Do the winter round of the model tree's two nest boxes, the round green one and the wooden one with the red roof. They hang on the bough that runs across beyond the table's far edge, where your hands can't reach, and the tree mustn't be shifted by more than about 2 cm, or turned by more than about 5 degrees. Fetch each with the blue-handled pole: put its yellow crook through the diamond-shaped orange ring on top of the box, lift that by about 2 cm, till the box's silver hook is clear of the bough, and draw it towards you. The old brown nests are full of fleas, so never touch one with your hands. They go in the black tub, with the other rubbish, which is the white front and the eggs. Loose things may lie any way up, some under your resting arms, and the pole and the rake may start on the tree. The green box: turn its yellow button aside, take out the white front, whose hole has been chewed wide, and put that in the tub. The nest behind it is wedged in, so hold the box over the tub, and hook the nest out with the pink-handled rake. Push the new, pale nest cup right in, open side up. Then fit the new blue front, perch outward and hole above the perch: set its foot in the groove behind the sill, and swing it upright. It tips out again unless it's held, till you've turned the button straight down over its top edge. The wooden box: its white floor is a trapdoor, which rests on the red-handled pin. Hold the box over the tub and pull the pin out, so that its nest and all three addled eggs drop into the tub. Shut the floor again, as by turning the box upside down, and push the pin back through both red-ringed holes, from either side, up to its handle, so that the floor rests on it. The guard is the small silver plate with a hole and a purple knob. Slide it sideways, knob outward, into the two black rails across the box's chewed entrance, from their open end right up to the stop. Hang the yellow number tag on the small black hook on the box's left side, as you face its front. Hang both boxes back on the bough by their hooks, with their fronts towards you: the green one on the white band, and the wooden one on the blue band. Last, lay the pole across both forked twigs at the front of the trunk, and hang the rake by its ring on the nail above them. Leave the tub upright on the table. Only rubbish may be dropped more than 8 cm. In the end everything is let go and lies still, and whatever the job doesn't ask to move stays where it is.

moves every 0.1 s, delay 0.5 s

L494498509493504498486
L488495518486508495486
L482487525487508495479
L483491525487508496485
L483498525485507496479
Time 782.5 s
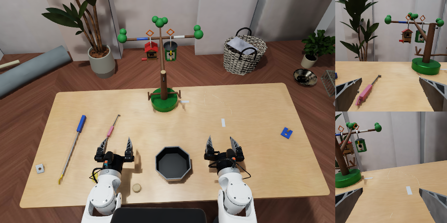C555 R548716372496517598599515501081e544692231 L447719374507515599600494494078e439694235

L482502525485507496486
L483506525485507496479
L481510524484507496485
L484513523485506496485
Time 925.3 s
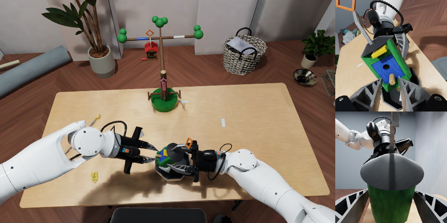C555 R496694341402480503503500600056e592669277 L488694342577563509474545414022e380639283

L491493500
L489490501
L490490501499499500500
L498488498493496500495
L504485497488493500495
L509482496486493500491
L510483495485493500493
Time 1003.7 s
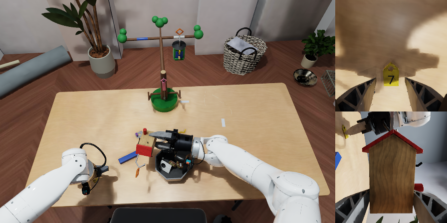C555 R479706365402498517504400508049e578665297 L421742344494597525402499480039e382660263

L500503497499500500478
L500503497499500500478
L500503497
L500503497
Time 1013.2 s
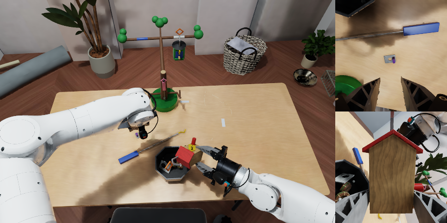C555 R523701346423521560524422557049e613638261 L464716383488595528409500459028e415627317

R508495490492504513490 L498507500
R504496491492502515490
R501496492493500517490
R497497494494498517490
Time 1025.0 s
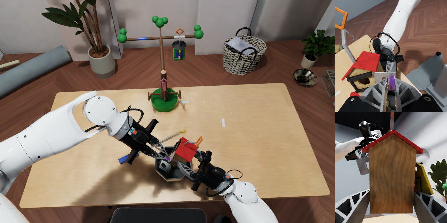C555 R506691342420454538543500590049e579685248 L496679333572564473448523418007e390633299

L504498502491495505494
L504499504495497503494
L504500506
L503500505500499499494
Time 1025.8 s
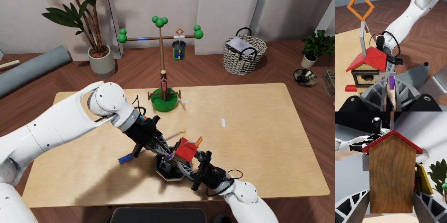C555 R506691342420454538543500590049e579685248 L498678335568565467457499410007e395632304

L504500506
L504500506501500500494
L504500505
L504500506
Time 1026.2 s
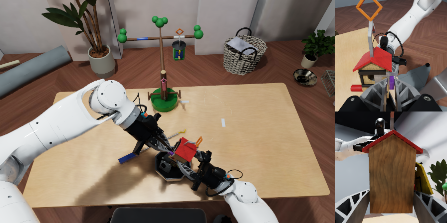C555 R506691342420454538543500590049e579685248 L499678337569565467458499409007e396632305

L503500505
L503500504
L503500504
L502500503
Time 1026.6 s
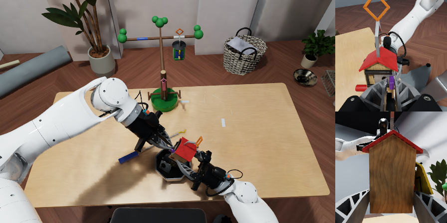C555 R506690342420454538543500590049e579685248 L500678339569565468458499409007e398632306

L502500502
L502501501
hold
hold
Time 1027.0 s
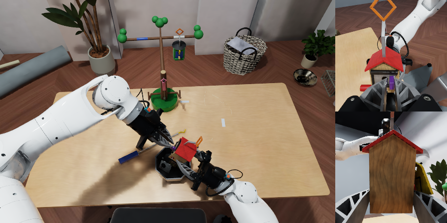C555 R506690342420454538543500590049e579685248 L500678341569565468458499409007e399632307

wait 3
L501500500501500500514
L500500500501500500509
L494498502501500500510
L487495504
R503506487499497496490 L484494507
R505512473498494492490 L484494508
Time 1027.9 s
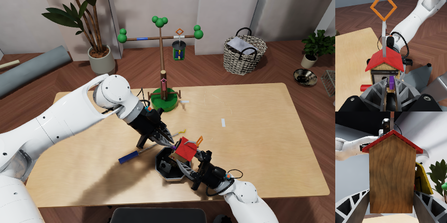C555 R506690342420454538543500590049e579685248 L501678341569565468458500409009e399632308

R507516466497493491490e517488480 L484495507500498500500
R505509479498496495490e507494486 L490497505
R505510488498496494490 L487509505501494500500
R506514488498492490490 L481521506501489499500
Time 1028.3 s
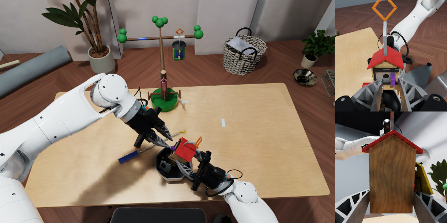C555 R506692338417457536540498592049e581684246 L497676343569565468458500409019e398631307

R508515488498492490490 L479525504500489499500
R507514500498493491490 L480527502500489499508
R506516508497492490490 L479529504500488499508
R507515513498493490490 L479529503500489499500
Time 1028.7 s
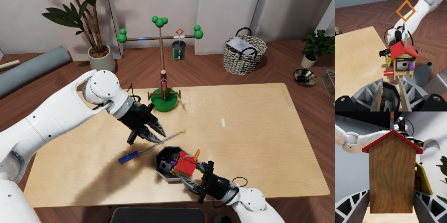C555 R507697329410467529531498595049e586681243 L492677346572565474465502406019e394632303

R507514522498493490490 L481527502500489498500
R507514530498493490490 L480528503500488498500
R507513536498494491490 L479529502499488498500
R504508523499497495490 L487517499499493498500
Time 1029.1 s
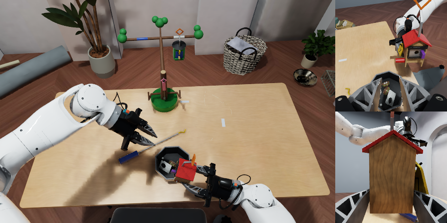C555 R509702328404479520521498598049e589679247 L484687349576564486480503402026e388634296

R501502510 L487518500499493498508
Re505495504 L482524504500489497508
Re507494504 L478530503499488497500
R502502500 L478529503499489497500
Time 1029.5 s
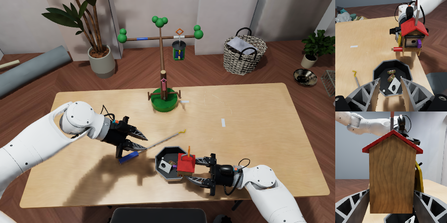C555 R512708339401494510510499600049e589678259 L476698351579561501498504400027e383637288

R502501501 L478530504499488496500
L478529503499488496500
L478530502499488496505
L478529503500488496505
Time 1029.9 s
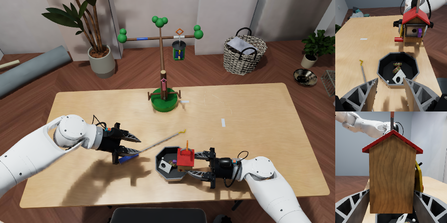C555 R512708340401494509509498600049e588678263 L470706353581558512511505401034e381639283

Re506494504 L479528502499490496500
Re506494504 L486518500499494498500
L490515501499495498500
L491514501500495497500
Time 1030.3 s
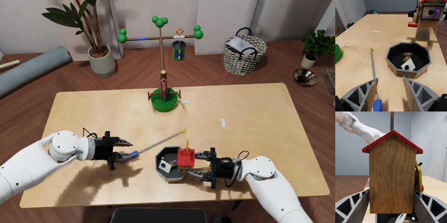C555 R512708340401495509510499600049e589677264 L463716356582552526528504404036e379641279

L490516500499495498500
L492512500499496499500
L494509500500497499500
L496508500500497498500e501507496
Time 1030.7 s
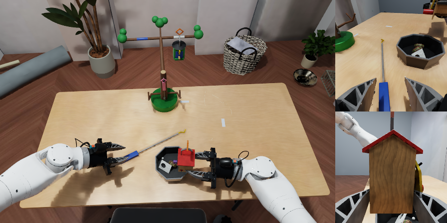C555 R512709340401495509510499600049e590676264 L456725358580547536540502408039e379644278

Re505495503 L496508499499497499500
Re505494504 L496506500500498499500
L495506501500498499500
L496506501
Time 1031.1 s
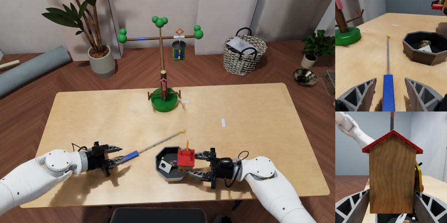C555 R512709340401495510510499600049e591676264 L453728359579546540544502410039e380646277

L499503500
hold
hold
hold
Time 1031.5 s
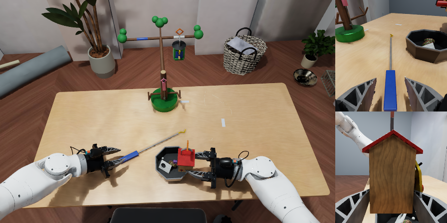C555 R512708340401495510510499600049e592675265 L451731360578545543548500412039e380648277

hold
hold
L504507500501500499500
L506513501
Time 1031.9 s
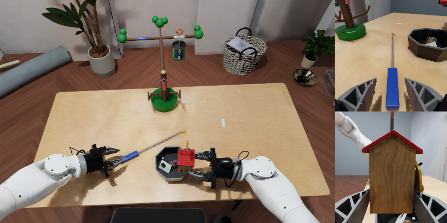C555 R512709340401495510510499600049e592675265 L451732360578545543548500412039e380648277

L505514501
L503511502
L503509502
L503508501
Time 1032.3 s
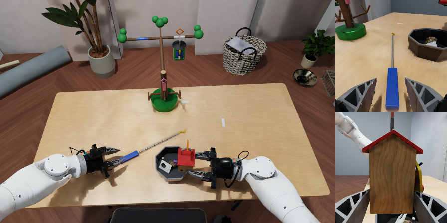C555 R512708340401495510510499600049e592674265 L452733360579543544548501412039e381649278

L502507502
L502507502
L501506501
L501505500
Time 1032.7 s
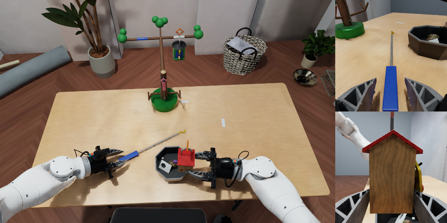C555 R512708340401495510510499600049e592674265 L454737361579543544548500412039e383652280

L501505500
L501504500500500500461
L500502500500500500461
L499501500500500500476
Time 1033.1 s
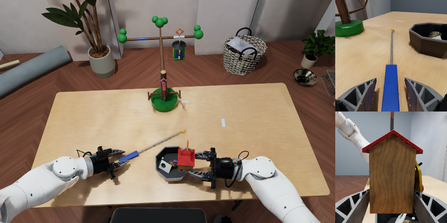C555 R512708340401495510510499600049e592674265 L455739361579543544548500412039e385654281

L499501500500500500479
L499501500500500500479
L499501500500500500479
hold
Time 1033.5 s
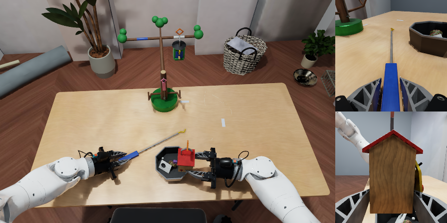C555 R512708340401495510510499600049e592674265 L456740362579543544548500412022e385655281

hold
hold
hold
L500486499
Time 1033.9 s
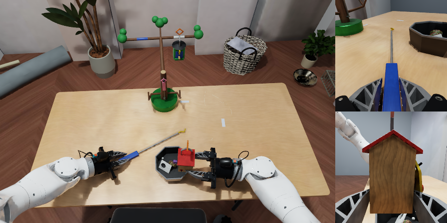C555 R512708341401495510510499600049e592674265 L455740361579543544548500412022e384653280

L500472499
L499467505505500503490
L500470509508500506490
L500477508511499510490
L499480510514499512490
L500482508513500512490
L499483508513500512490
L498483507514501512490
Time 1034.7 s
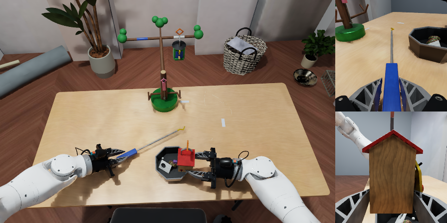C555 R512708341401495510510499600049e592674265 L454731362575547547549510413022e381648278

L498483505514502512490
L497482504514503511490
L497482504514504511490
L495482503514505510490
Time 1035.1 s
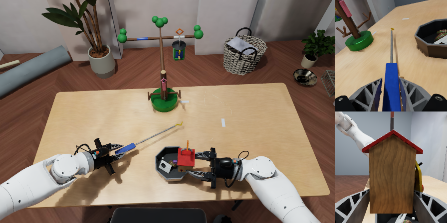C555 R512708341401495510510499600049e592674265 L453725366565550557545536418022e378644275

L495481501514506509490
L495481500515507508490
L497481499515508507490
L497481497515508506490
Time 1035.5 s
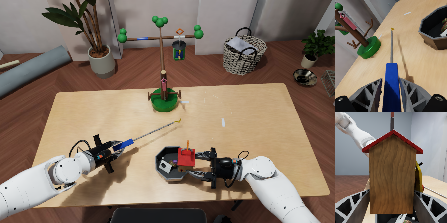C555 R512708341401495510510499600049e592674265 L451720367560548565533559426022e377641272

L498480496515509505490
L498481494515510503490
L498481493515510502490
L496482492514510502490
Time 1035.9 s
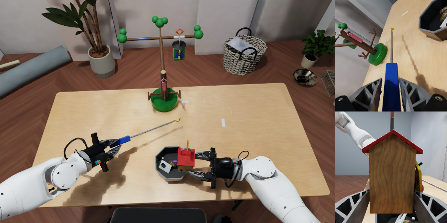C555 R512708341401495510510499600049e592674265 L449713367562540568518577438022e375639269

L496481492515510501490
L493482491515510500490
L492483489515510500490
L490483488515509499490
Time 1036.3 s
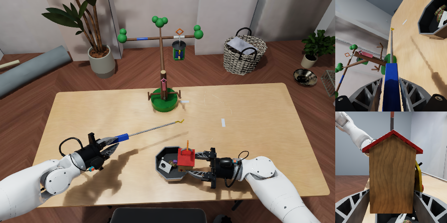C555 R512708341401495510510499600049e592674265 L449705364571527565506589456022e374637267

L490482487515509497490
L488483486515509496490
L489483486515509496490
L489483485515509496490
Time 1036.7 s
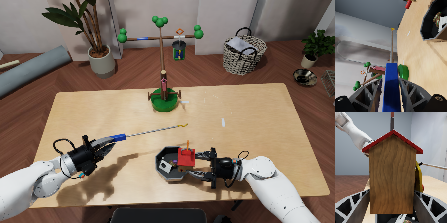C555 R512708341401495510510499600049e592674265 L447697360580512558502597477022e374636266

L489482486515509496490
L489483486515509496490
L489482486515509495490e503511503
L493490493508504497490e502508500
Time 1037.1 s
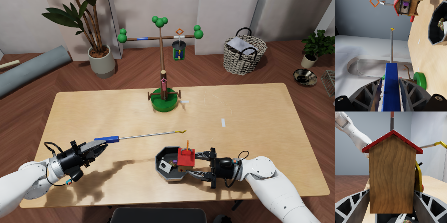C555 R512708341401495510510499600049e592674265 L442690354587497549505600497022e374637266

L497497500
L501498500
L501497501
L500497501
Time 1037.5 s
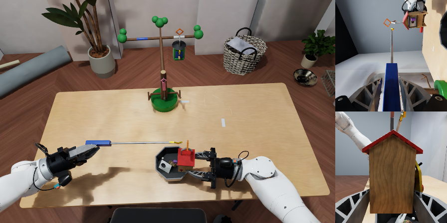C555 R512708341401495510510499600049e592674265 L437683347592481533514597518022e375640268

L500497501
L500498500
hold
hold
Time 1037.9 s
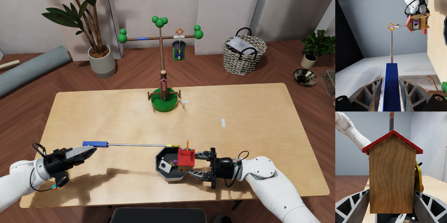C555 R512708341401495510510499600049e592674265 L437683347592480533514597519022e375641268

hold
L504498500
L508498499
L510498499501500501490
L509498499
L508497499
L508498499
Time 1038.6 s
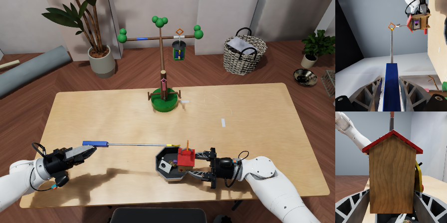C555 R512708341401495510510499600049e592674265 L438682347592480533514597519022e375640267

L508498499
L507498500
L507498500
L507497499
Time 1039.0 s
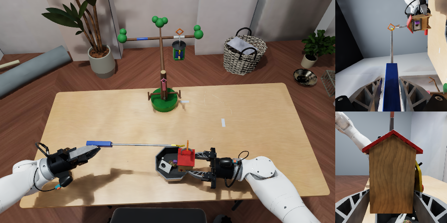C555 R512708341401495510510499600049e592674265 L441682347592481533513597519022e375640267

L506496499
L506496499
L504494500
L501492500
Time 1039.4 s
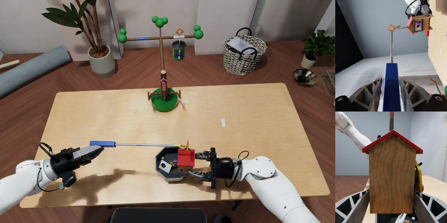C555 R512708341401495510510499600049e592674265 L444681346592481533513597519022e375640267

L499490500
L500491500
L500494500
L501498500
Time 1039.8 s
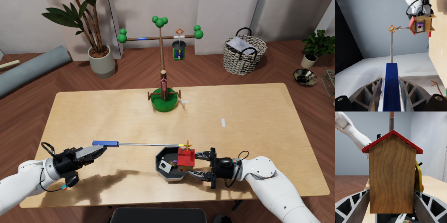C555 R512708341401495510510499600049e592674265 L447679346592481533513597519022e375639266

hold
hold
R500500500500500500521
R500500500500500500521
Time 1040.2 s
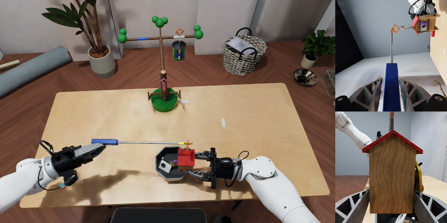C555 R512708341401495510510499600049e592674265 L446676346592481533513597520022e374637265

R500500500500500500517
hold
hold
hold
